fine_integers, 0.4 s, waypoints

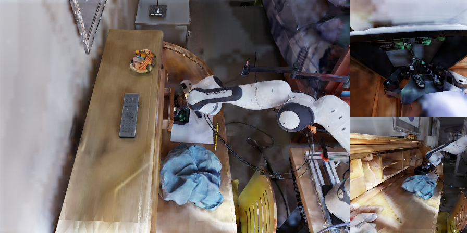R 752 -486 38, 71 -2 -71, 7 100 3, 33. Camera 701 466 1209, 0 -62 -79, -100 -2 1
75150,-48625,3821,960,23547,54,3262

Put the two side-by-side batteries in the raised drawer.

75296,-48749,3461,867,23807,-196,3321
